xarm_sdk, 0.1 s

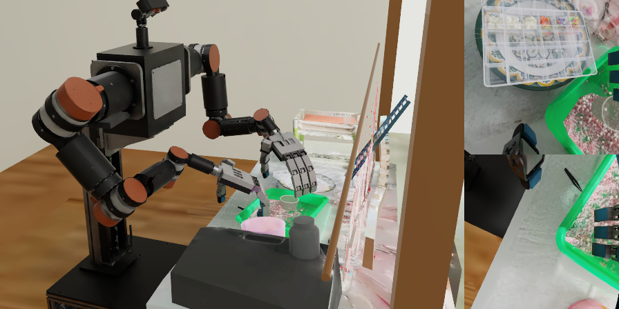R 364 -72 52, -34 -8 -94, -93 17 32, 113, tips -101 -43 147, -146 -177 140, -117 -195 137, -87 -209 136. L 461 187 69, -12 21 -97, 96 -24 -17, 145, tips -104 36 147, -160 209 124, -127 221 126, -95 235 127. Camera 942 -1679 868, -32 88 -34, 94 34 0
right.set_servo_cartesian([364.3, -71.9, 52.5, 161.1, -7.7, -97.7])
right.set_gripper_position(674)
right.move_thumb(-101.2, -43.0, 147.0)
right.move_index(-145.7, -176.8, 140.3)
right.move_middle(-117.4, -194.5, 137.5)
right.move_ring(-86.9, -208.9, 136.0)
left.set_servo_cartesian([460.8, 187.3, 69.1, -170.3, -10.1, 74.1])
left.set_gripper_position(850)
left.move_thumb(-103.7, 35.9, 147.0)
left.move_index(-160.0, 209.2, 123.6)
left.move_middle(-126.6, 221.1, 126.2)
left.move_ring(-94.9, 235.1, 126.5)

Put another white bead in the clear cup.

right.set_servo_cartesian([370.6, -68.7, 52.8, 161.2, -7.7, -97.7])
right.set_gripper_position(647)
right.move_thumb(-101.2, -44.0, 146.7)
right.move_index(-143.1, -173.4, 141.5)
right.move_middle(-114.3, -190.1, 138.9)
right.move_ring(-84.4, -205.0, 137.1)
left.set_servo_cartesian([460.9, 187.2, 69.3, -170.3, -10.1, 74.1])
left.set_gripper_position(847)
left.move_thumb(-104.3, 35.6, 147.1)
left.move_index(-159.6, 208.6, 124.1)
left.move_middle(-126.6, 221.1, 126.1)
left.move_ring(-94.7, 234.7, 126.7)
